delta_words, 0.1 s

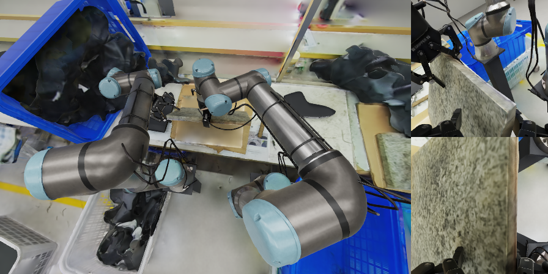R -44 768 371, -1 99 -15, -11 -15 -98, 63. L -210 757 398, 75 54 -37, -61 37 -70, 67. Camera 981, -7 94 35, 100 8 0

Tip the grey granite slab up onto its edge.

R right 2 up 17 away 23 tipnear 5 tipleft 1 close 37 L right 2 up 11 away 20 tipnear 5 tipleft 1 close 1
